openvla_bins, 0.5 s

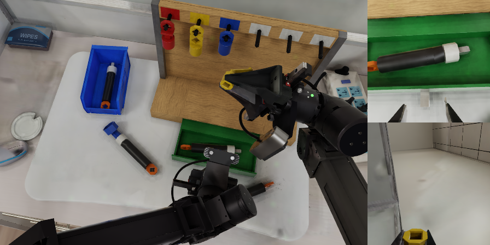R 70 -62 489, -95 -25 -21, 30 -40 -86, 19. L 71 121 769, 15 -36 92, 98 21 -7, 37. Camera 817, 0 -41 -91

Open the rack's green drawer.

128 128 128 128 128 128 0 127 128 128 128 128 128 110
